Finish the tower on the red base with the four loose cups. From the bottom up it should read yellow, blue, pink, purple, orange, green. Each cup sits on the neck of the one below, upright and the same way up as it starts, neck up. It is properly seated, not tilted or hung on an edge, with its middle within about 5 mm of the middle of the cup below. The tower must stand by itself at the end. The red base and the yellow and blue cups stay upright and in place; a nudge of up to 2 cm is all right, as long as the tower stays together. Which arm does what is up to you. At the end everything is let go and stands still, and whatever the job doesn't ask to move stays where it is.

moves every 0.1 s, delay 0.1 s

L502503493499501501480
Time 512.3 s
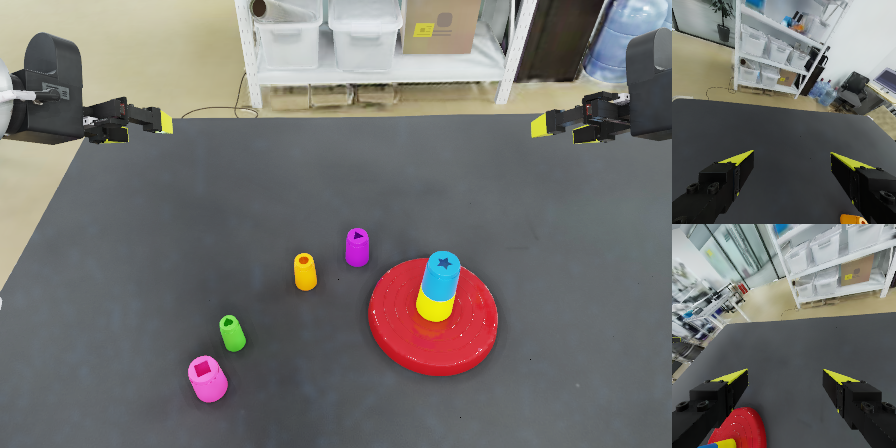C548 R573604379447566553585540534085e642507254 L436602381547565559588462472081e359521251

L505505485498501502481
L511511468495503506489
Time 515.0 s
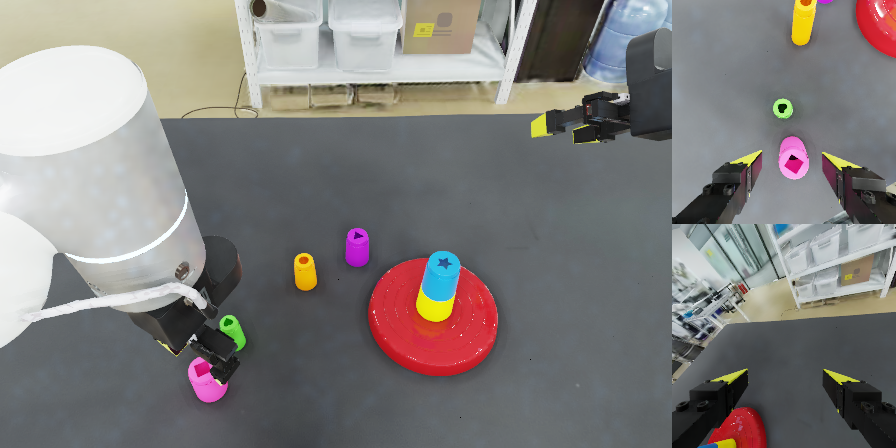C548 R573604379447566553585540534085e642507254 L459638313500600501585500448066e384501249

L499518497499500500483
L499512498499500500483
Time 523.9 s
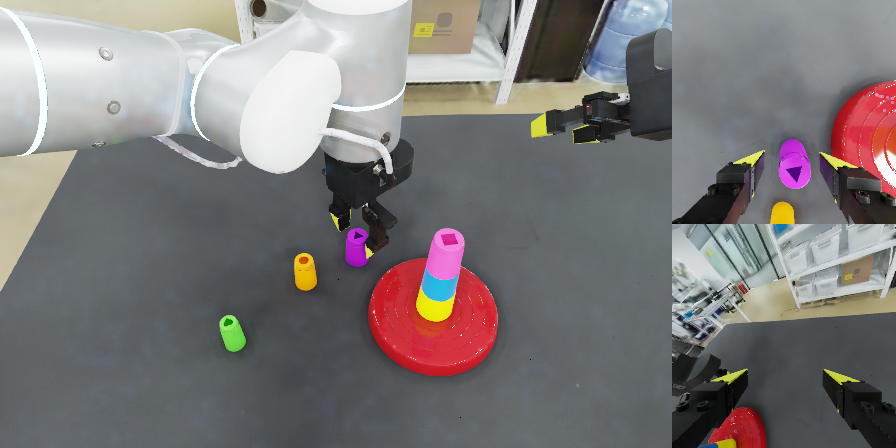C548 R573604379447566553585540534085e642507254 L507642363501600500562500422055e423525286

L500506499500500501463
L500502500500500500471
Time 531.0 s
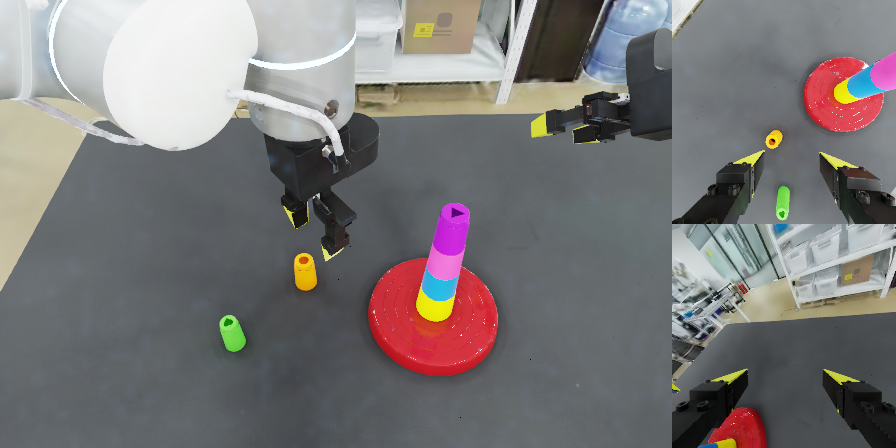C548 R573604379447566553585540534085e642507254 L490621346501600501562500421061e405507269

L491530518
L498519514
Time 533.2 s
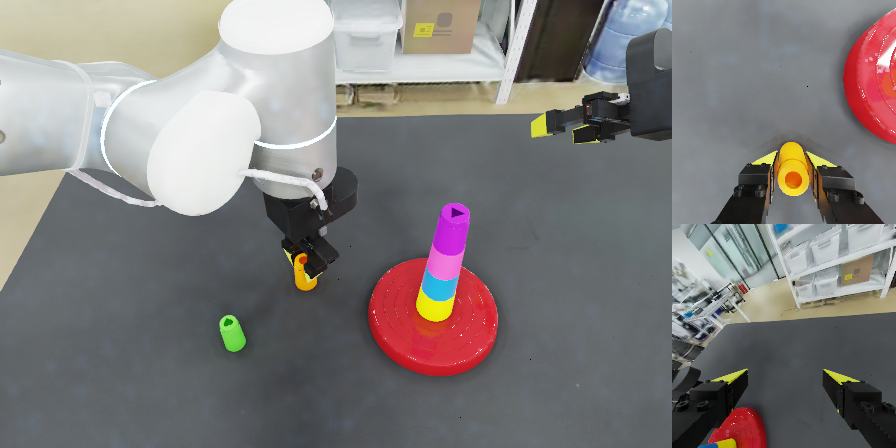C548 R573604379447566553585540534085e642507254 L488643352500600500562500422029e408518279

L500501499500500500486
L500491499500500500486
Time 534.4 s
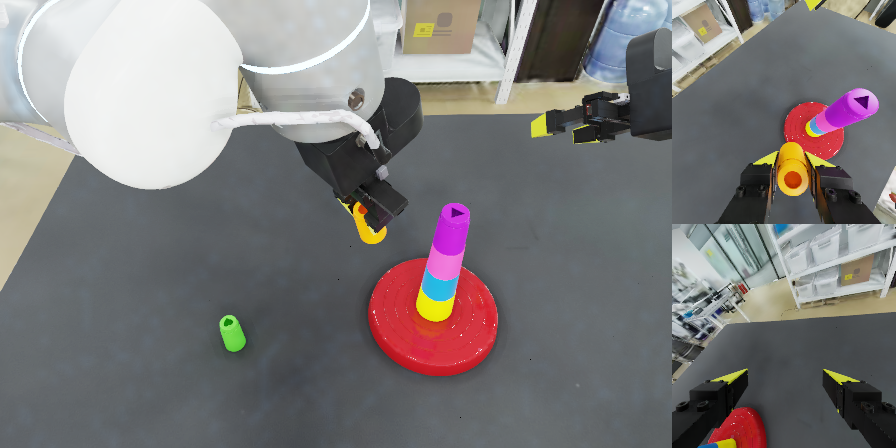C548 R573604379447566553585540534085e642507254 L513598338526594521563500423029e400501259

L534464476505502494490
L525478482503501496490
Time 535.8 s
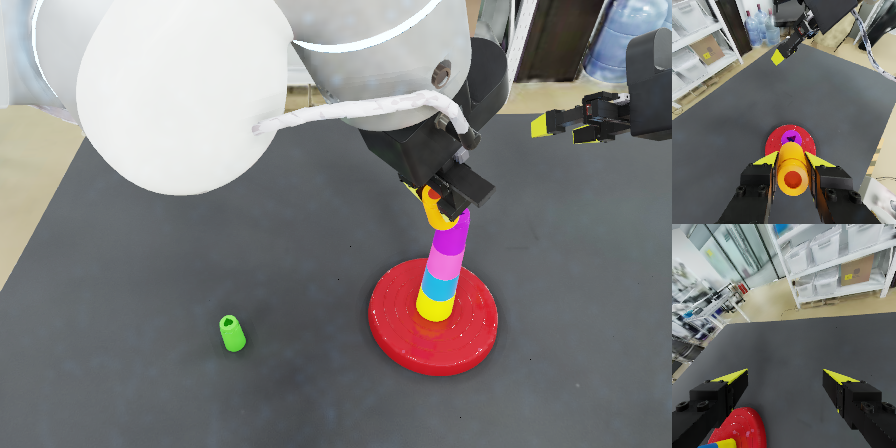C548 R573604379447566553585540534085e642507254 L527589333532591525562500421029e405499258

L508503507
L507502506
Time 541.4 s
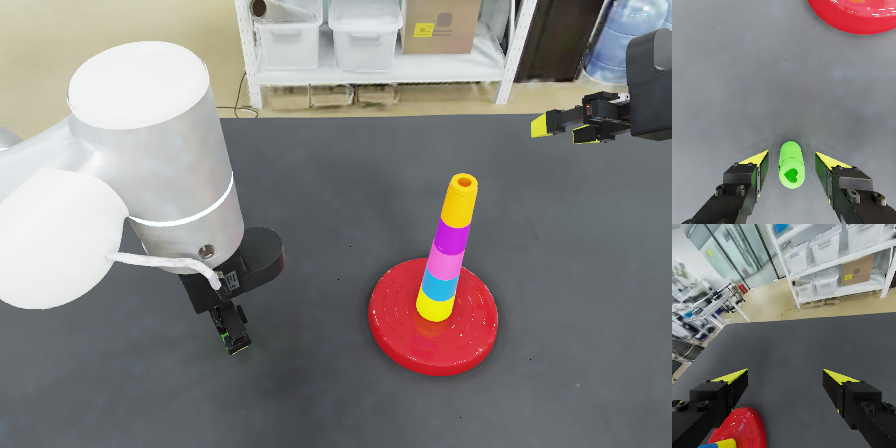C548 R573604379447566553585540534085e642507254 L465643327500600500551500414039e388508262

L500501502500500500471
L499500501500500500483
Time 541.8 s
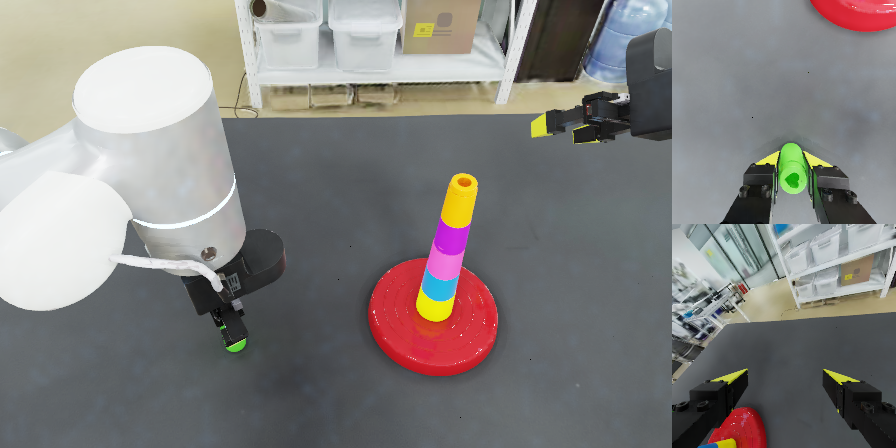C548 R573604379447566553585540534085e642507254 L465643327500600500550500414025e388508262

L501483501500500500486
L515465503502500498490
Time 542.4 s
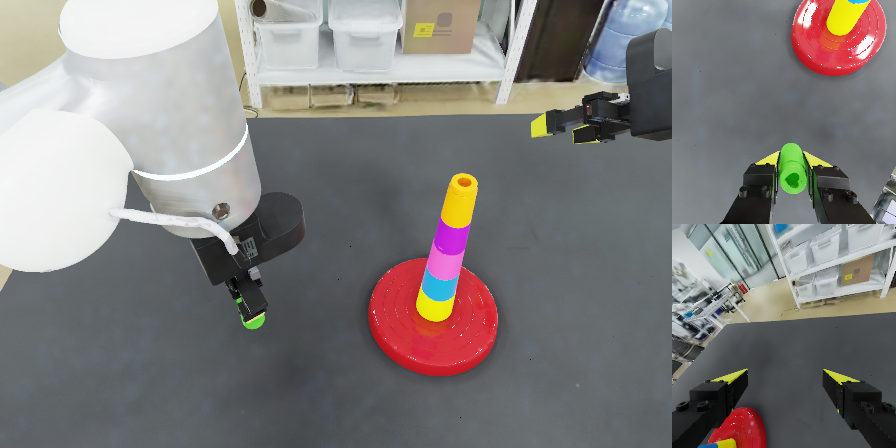C548 R573604379447566553585540534085e642507254 L477624328507600503551499414025e388503256

L548449504507501490490
L548451503507501490490
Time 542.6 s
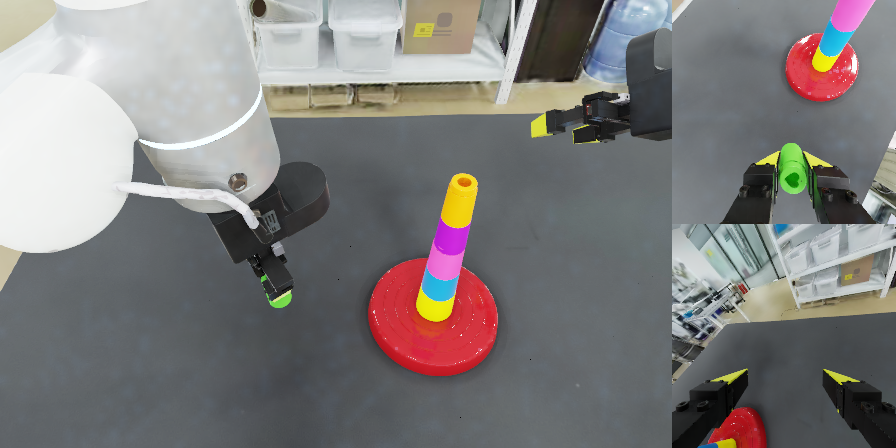C548 R573604379447566553585540534085e642507254 L486615329514599508551499414025e389502254

L549451503507501489490
L548451503507500489490
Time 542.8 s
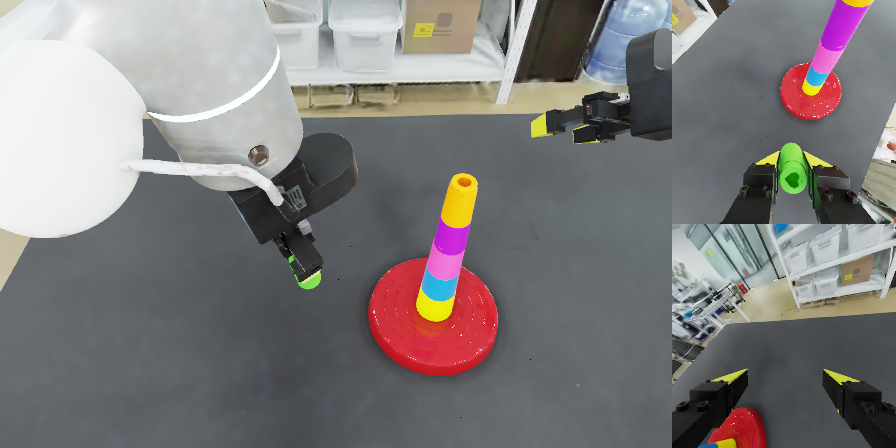C548 R573604379447566553585540534085e642507254 L495606330521597512551499414025e389501253

L548451503507500489490
L548451503507501490490
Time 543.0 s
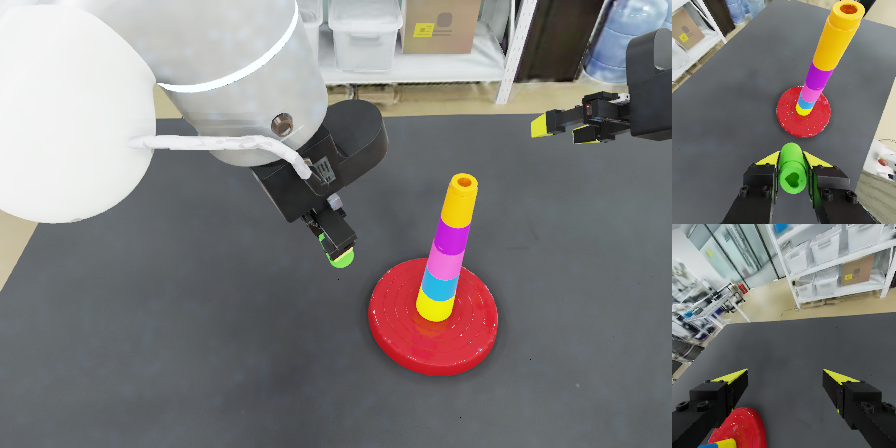C548 R573604379447566553585540534085e642507254 L504597330528595516552499414025e390500253

L547451502506501491490
L541457501504501493490
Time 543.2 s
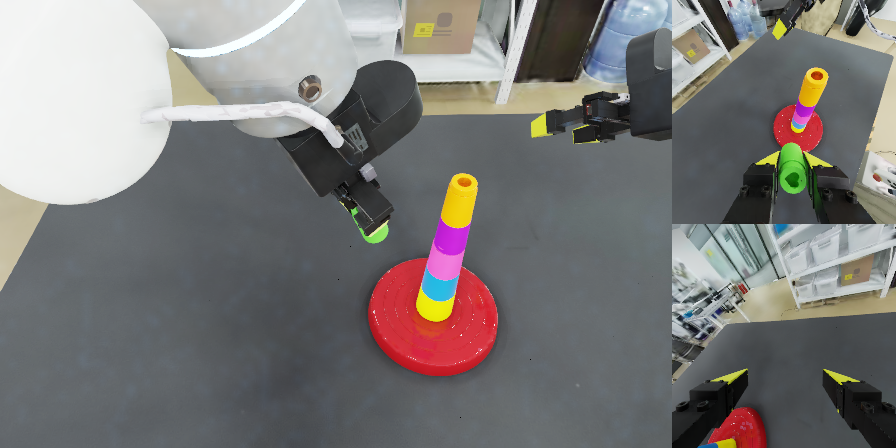C548 R573604379447566553585540534085e642507254 L513588331534592520551500414025e392499253

L535463502503501495490
L523474502502501497490
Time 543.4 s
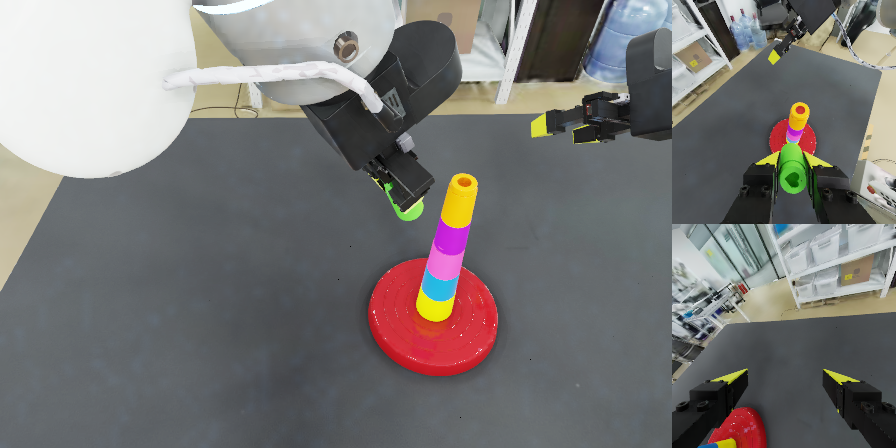C548 R573604379447566553585540534085e642507254 L519581331537590521551499414025e394499253

L516482501
L508491500
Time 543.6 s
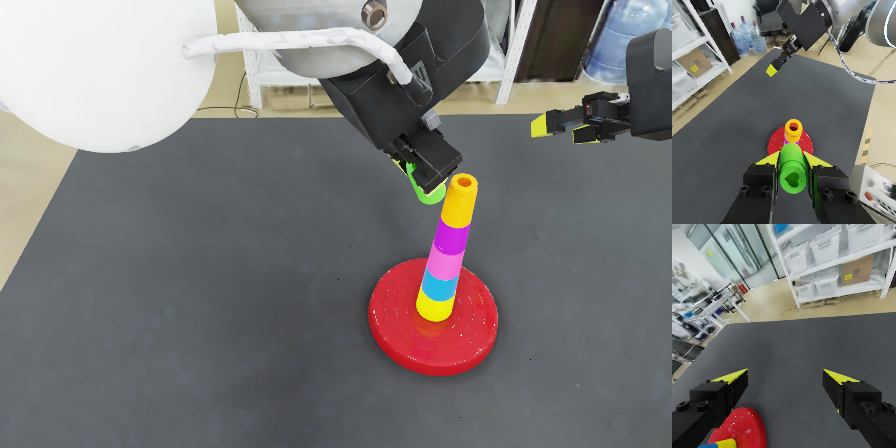C548 R573604379447566553585540534085e642507254 L522578332538590522550500414025e395499253

L504495500
L502498500
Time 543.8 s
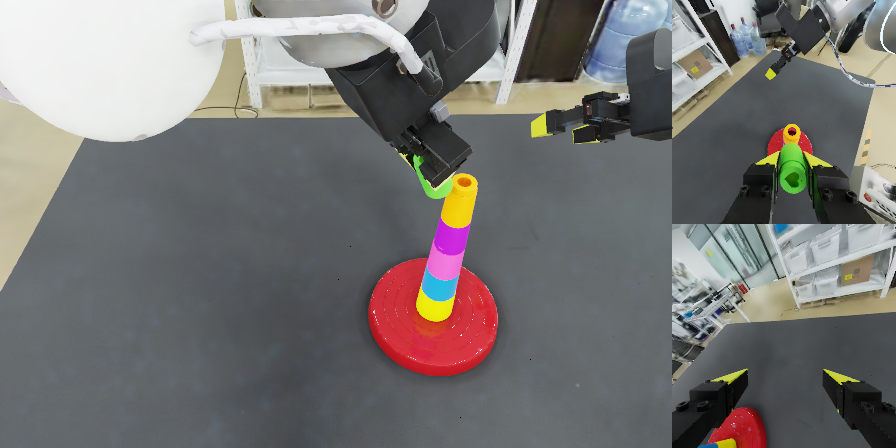C548 R573604379447566553585540534085e642507254 L523578332538590522550500414025e396498254

L502498500
L501498500
L501499499
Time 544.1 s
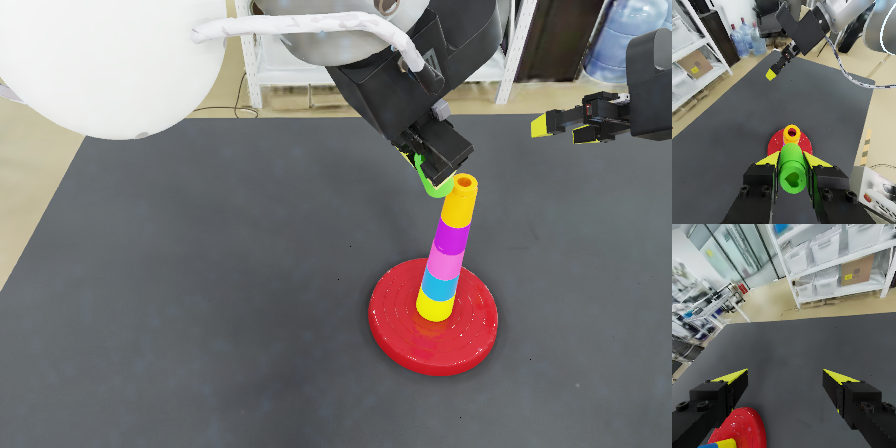C548 R573604379447566553585540534085e642507254 L523577332538590522550500414025e396498254

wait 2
L508502504
L516503509
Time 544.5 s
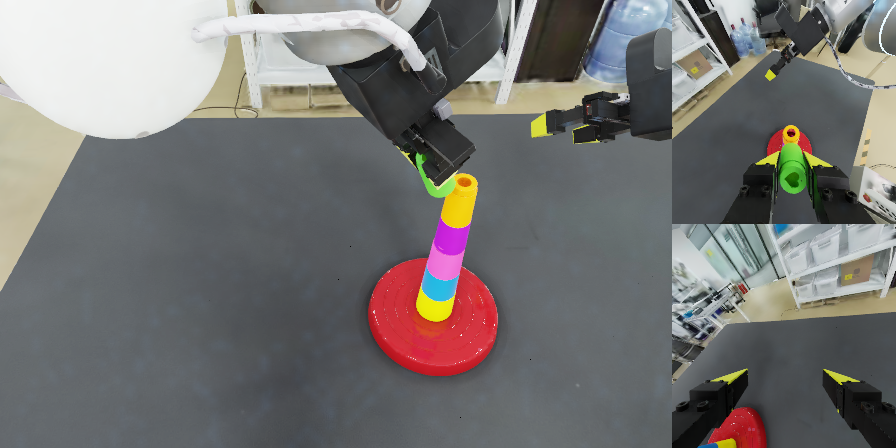C548 R573604379447566553585540534085e642507254 L524577332538590522551499414025e397499254

L516505509
L513505507
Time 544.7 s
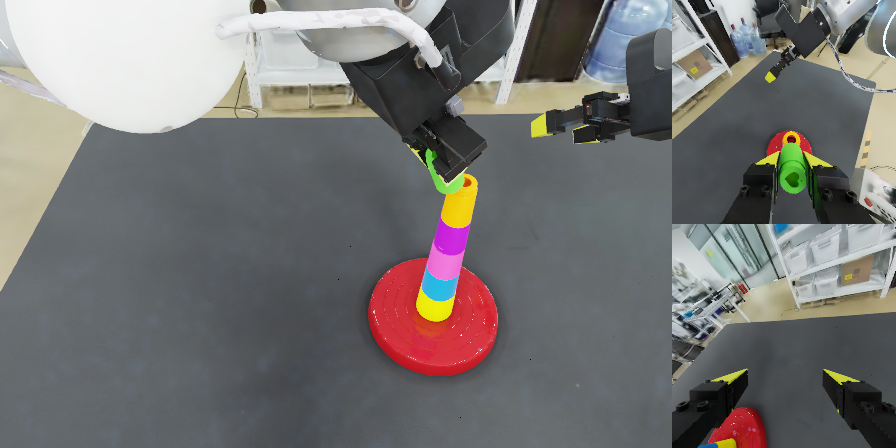C548 R573604379447566553585540534085e642507254 L527578334538590522550499414025e399499256

L508504505
L507503505
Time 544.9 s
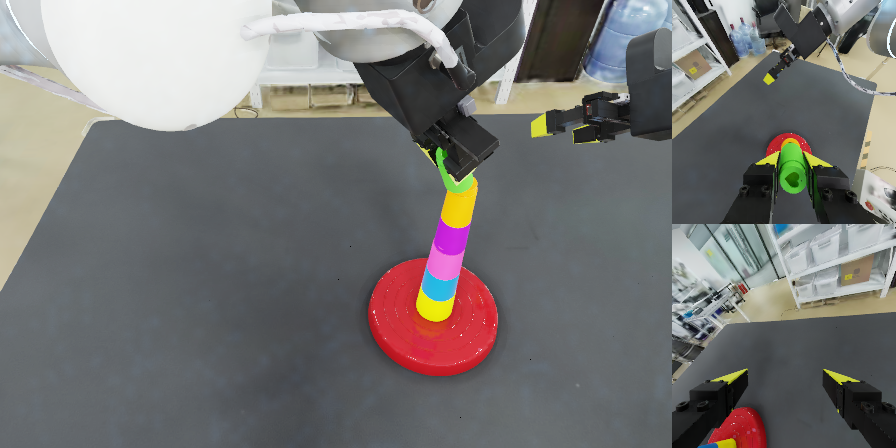C548 R573604379447566553585540534085e642507254 L529579335538590522550499414025e401500258

L506501504
L506500504
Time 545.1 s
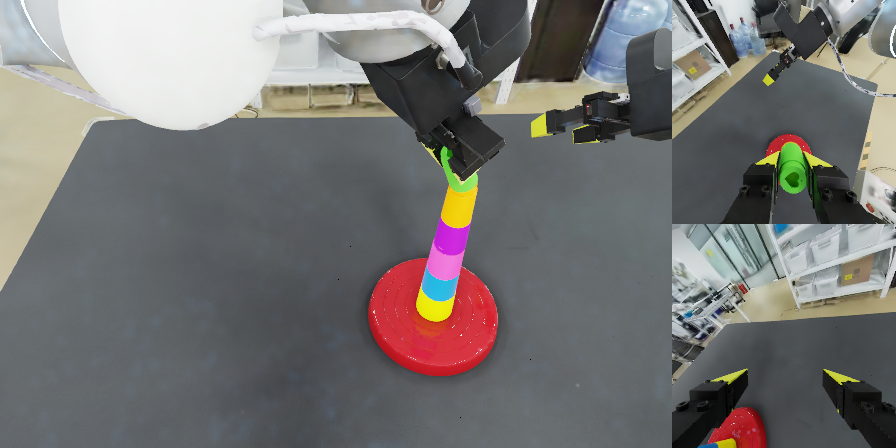C548 R573604379447566553585540534085e642507254 L530579335538590522550499414025e402500259

L505499504500500502490
L504498504499500504490
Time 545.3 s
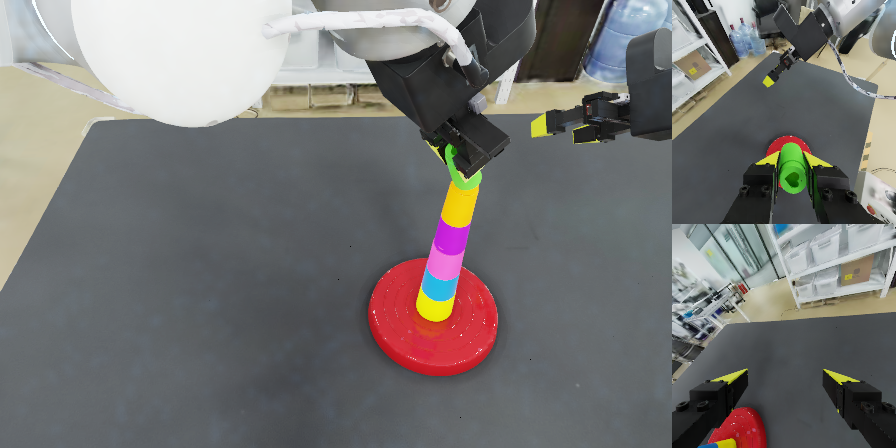C548 R573604379447566553585540534085e642507254 L531579336537590521550499414025e403500259

L505497505497500506490
L505497506496500508490
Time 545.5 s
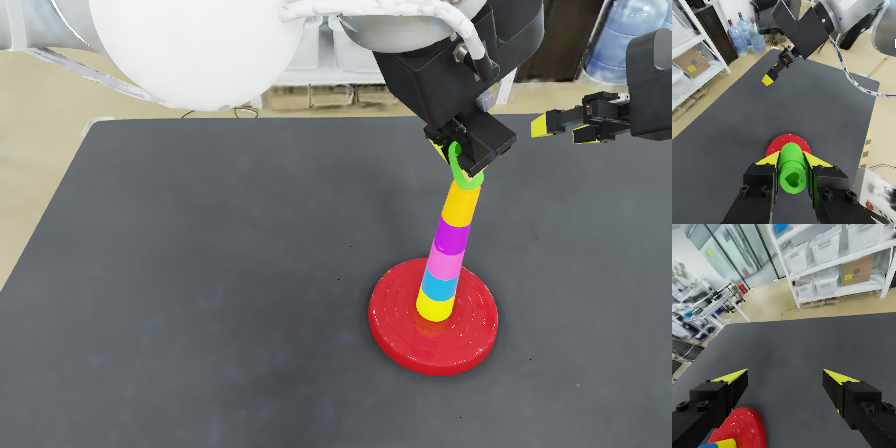C548 R573604379447566553585540534085e642507254 L531579336533592519550499414025e406500260

L505497507496499508490
L505498506496500508490
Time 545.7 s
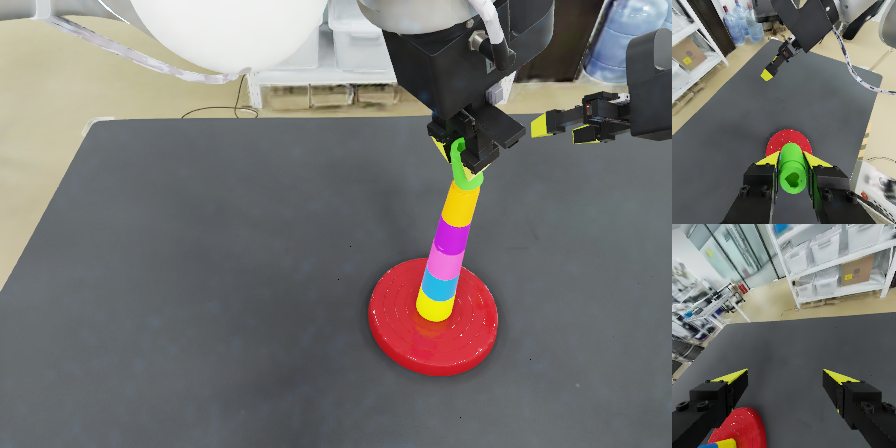C548 R573604379447566553585540534085e642507254 L532579336528595515550499414025e410500261

L504500505496500508490
L504500505496500508490
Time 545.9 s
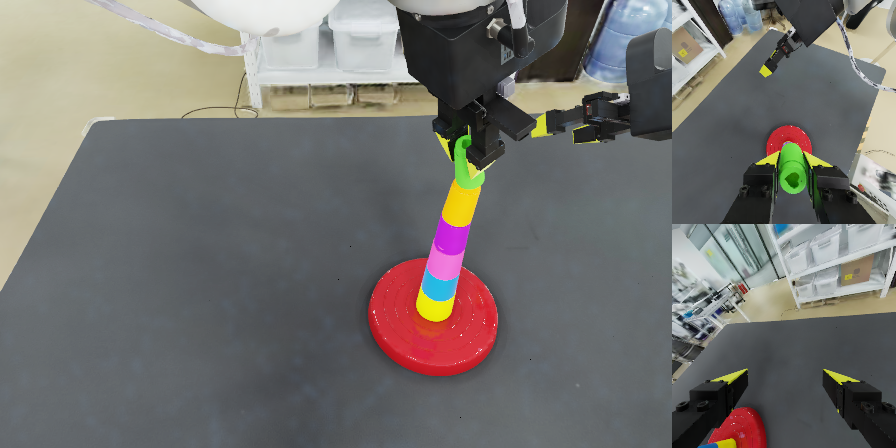C548 R573604379447566553585540534085e642507254 L532579337522597512550499414025e414500262

L504500505496500508490
L504501505496500508490
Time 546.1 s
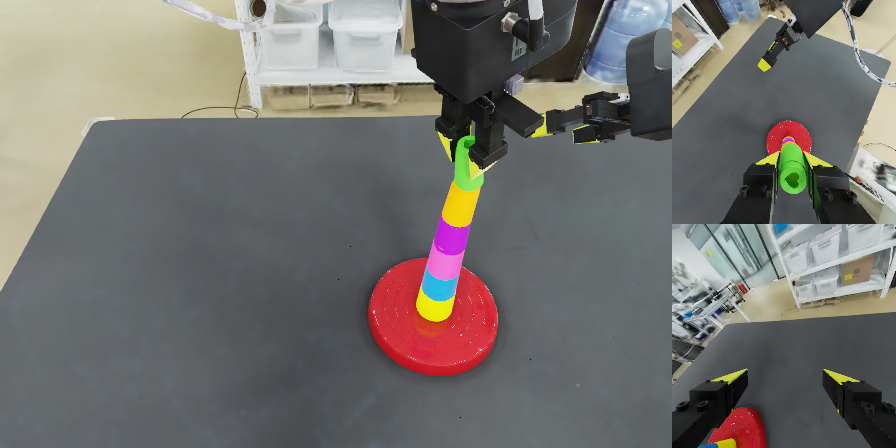C548 R573604379447566553585540534085e642507254 L532579337516598508550499414025e418500263

L505501506496499508490
L506501506496499508490
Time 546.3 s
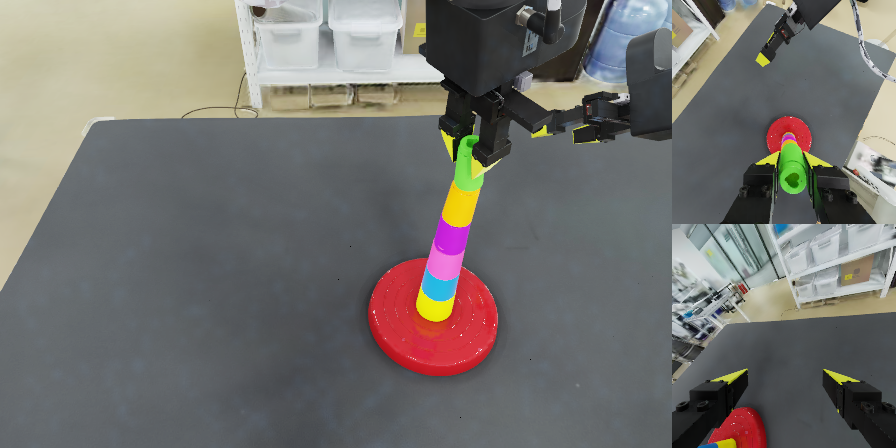C548 R573604379447566553585540534085e642507254 L533580337508600504551499414025e425501264

L501502503497500507490
L495504499497500506490
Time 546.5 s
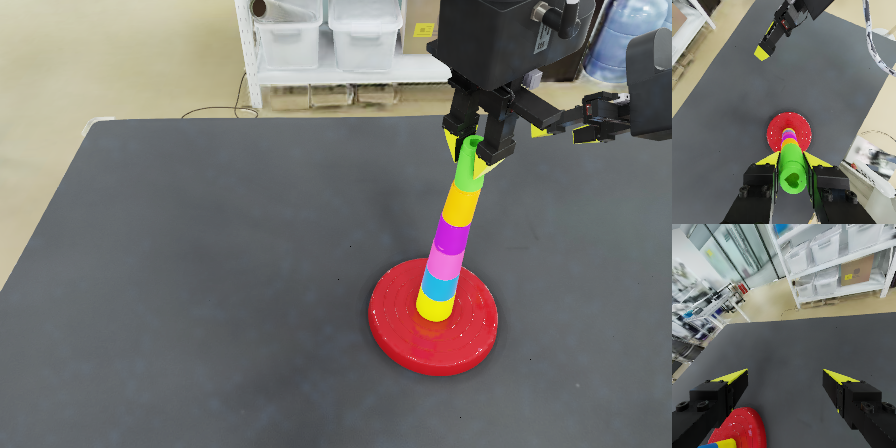C548 R573604379447566553585540534085e642507254 L533580337504600502551499414025e428501265

L494503499498500504490
L498501501
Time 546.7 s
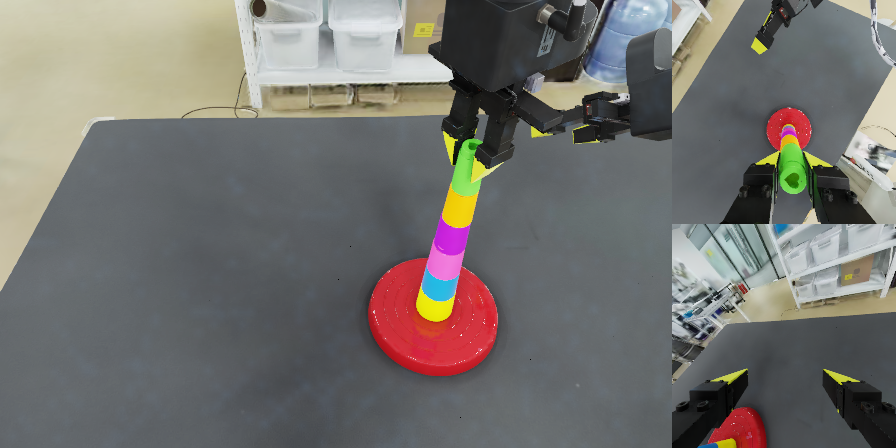C548 R573604379447566553585540534085e642507254 L532581336502600500551499414025e429501265

hold
hold
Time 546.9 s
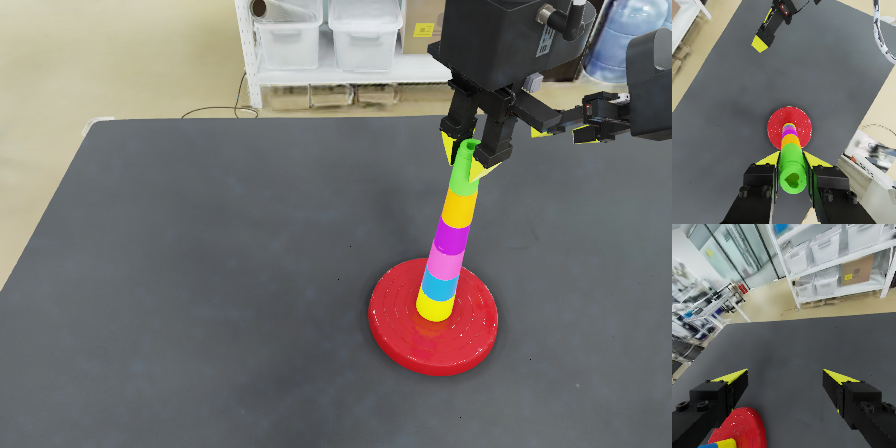C548 R573604379447566553585540534085e642507254 L532580336502600501551500414025e429501265

hold
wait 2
L499501501500500500537
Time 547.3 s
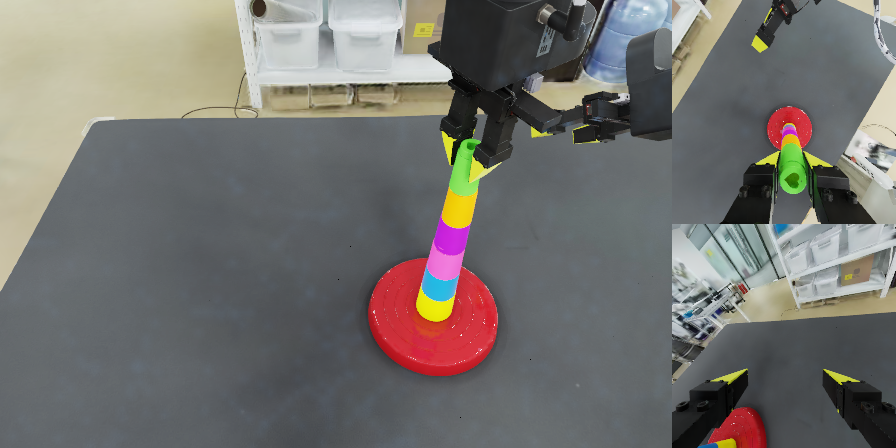C548 R573604379447566553585540534085e642507254 L532581337501600501551500414025e429501265

L500501501500500500537
L500494500500500500528
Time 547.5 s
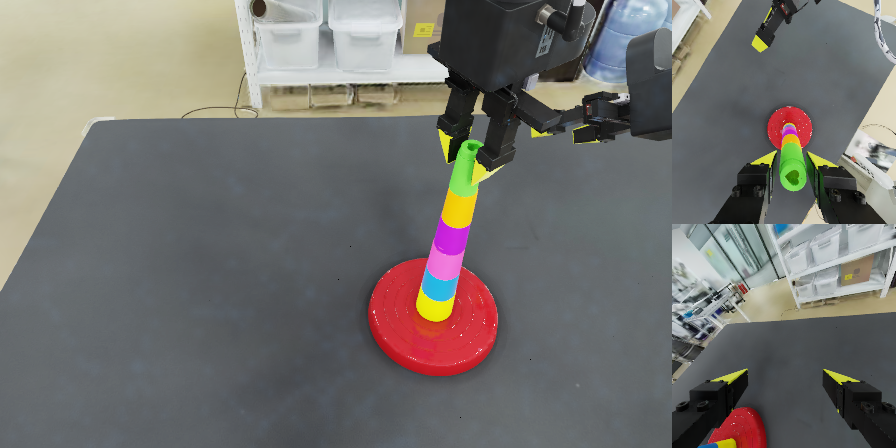C548 R573604379447566553585540534085e642507254 L532581337501600501551500414053e429502265

L500487500500500500509
L492473496
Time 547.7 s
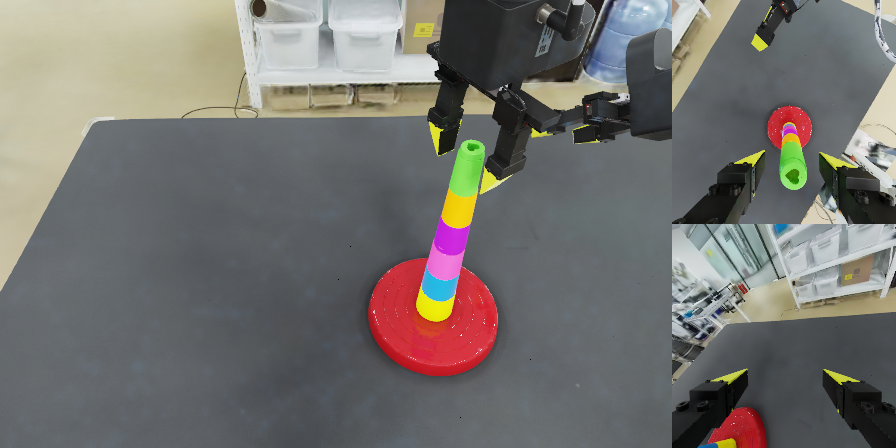C548 R573604379447566553585540534085e642507254 L531579336500600500550499414061e429501264

L484464492
L479465489
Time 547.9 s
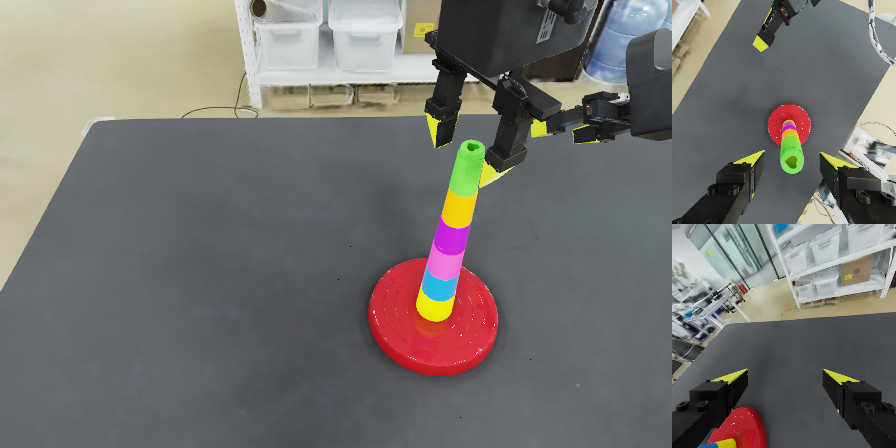C548 R573604379447566553585540534085e642507254 L528572334501600500551500414061e426499261

L476473486
L481485487
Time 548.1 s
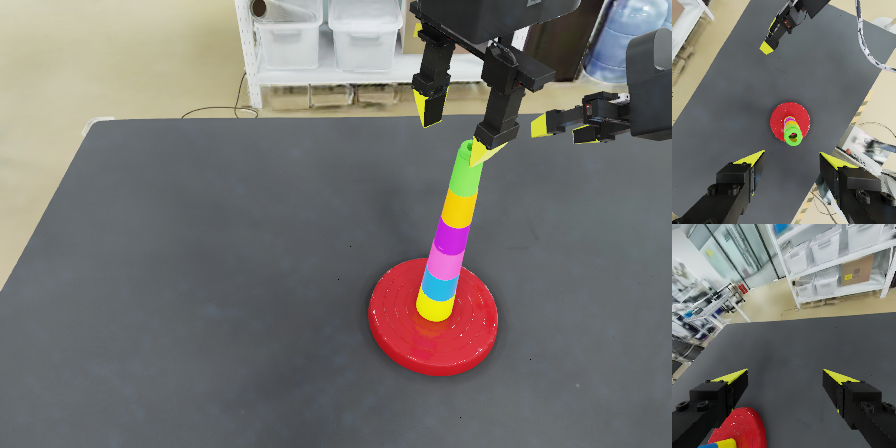C548 R573604379447566553585540534085e642507254 L524568333501600501551500414061e423497259

L487491491
L494496495
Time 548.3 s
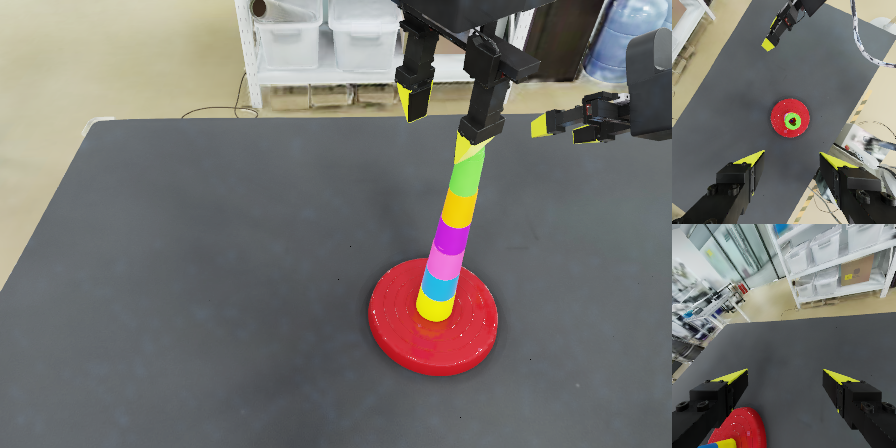C548 R573604379447566553585540534085e642507254 L522566331501600501551500414061e421496257

L497499497
hold
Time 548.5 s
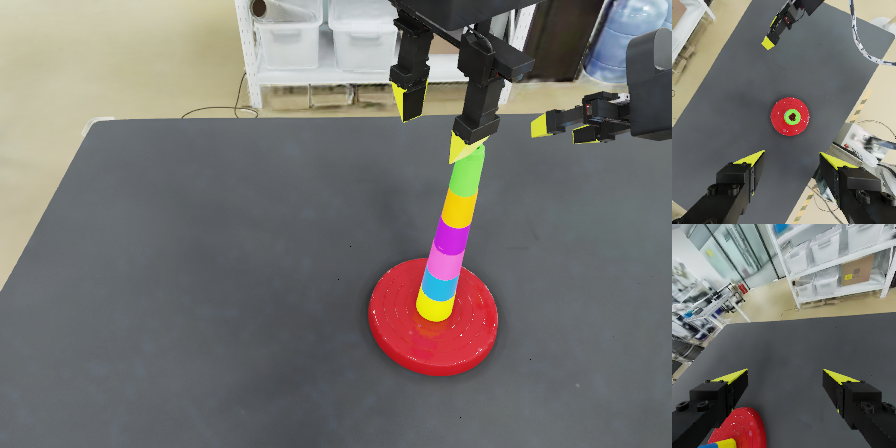C548 R573604379447566553585540534085e642507254 L521566331501600501551500414061e420496256

hold
hold
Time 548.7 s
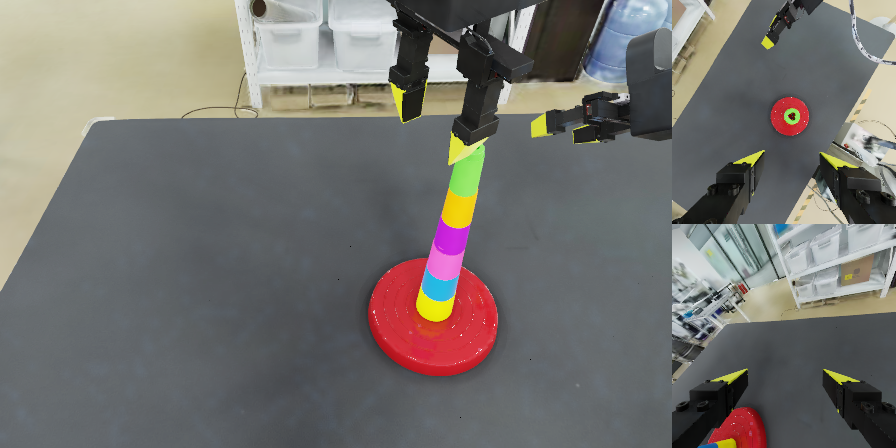C548 R573604379447566553585540534085e642507254 L521566330501600501551500414061e420496256

hold
hold
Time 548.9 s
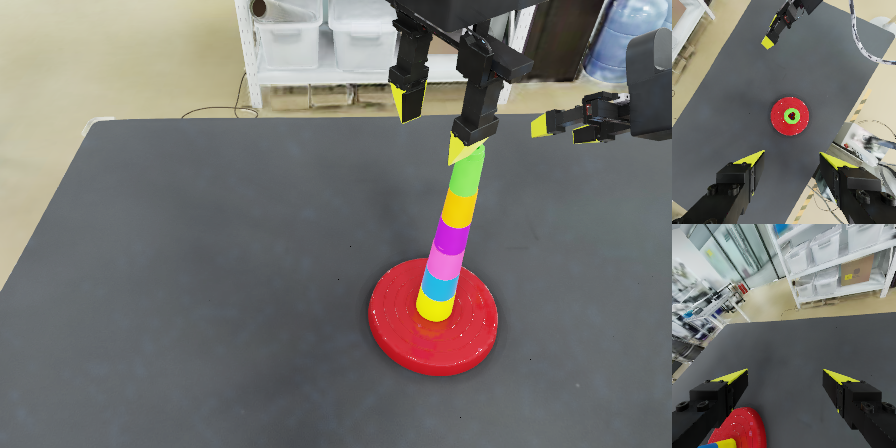C548 R573604379447566553585540534085e642507254 L521566330501600501551500414061e420495256

hold
hold
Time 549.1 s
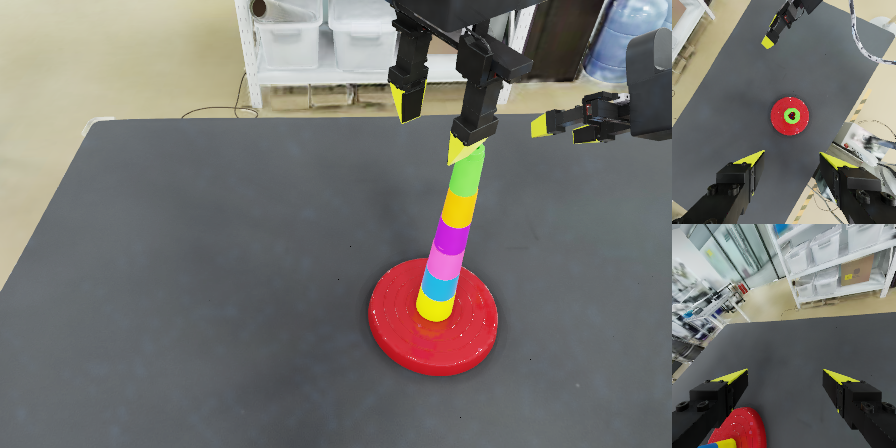C548 R573604379447566553585540534085e642507254 L521566330501600500551500414061e420495256

hold
hold
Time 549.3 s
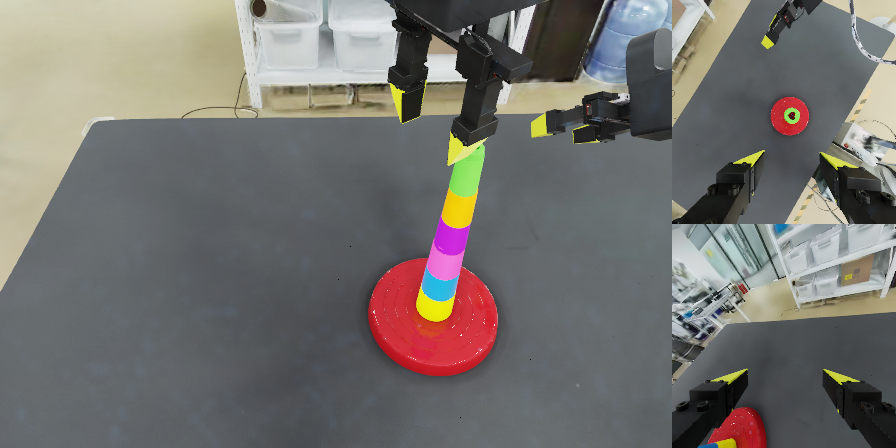C548 R573604379447566553585540534085e642507254 L521566330501600500551500414061e419495256

hold
hold
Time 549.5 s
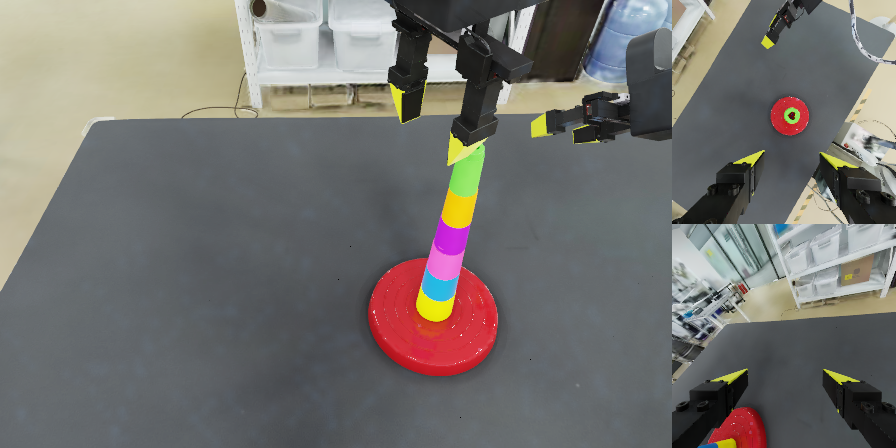C548 R573604379447566553585540534085e642507254 L521566330501600500551500414061e419495256

hold
hold
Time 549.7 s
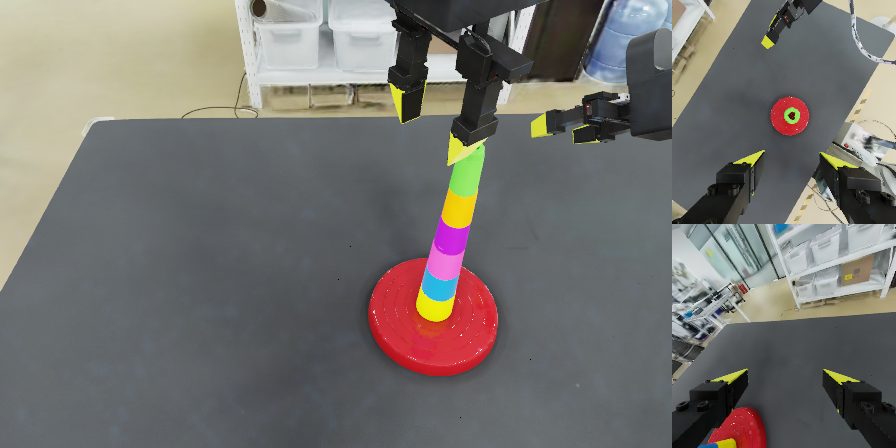C548 R573604379447566553585540534085e642507254 L521566330501600500551500414061e419495256

done
